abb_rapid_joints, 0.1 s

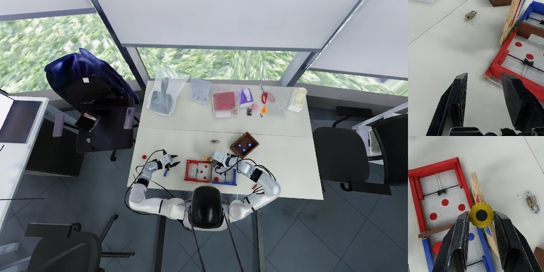R joints -112 -79 96 -27 93 33 14, 266 -40 152, 26 62 -74, 93 -35 3, 25. L joints -30 96 -55 0 -70 -19 -46, 265 183 93, 41 -79 -46, -88 -47 2, 37. Camera 70 26 1122, 32 0 -95, 5 -100 1
T_ROB_R: MoveAbsJ [-111.9,-78.5,95.9,-26.9,93.2,33.4,14.5], vmax, fine, tool0;
T_ROB_R: g_MoveTo 25.2;
T_ROB_L: MoveAbsJ [-29.7,96.1,-55.3,0.0,-70.4,-18.9,-46.1], vmax, fine, tool0;
T_ROB_L: g_MoveTo 36.9;

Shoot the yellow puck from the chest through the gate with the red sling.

T_ROB_R: MoveAbsJ [-107.3,-79.2,95.8,-33.4,89.0,25.4,15.0], vmax, fine, tool0;
T_ROB_R: g_MoveTo 0.0;
T_ROB_L: g_MoveTo 36.3;
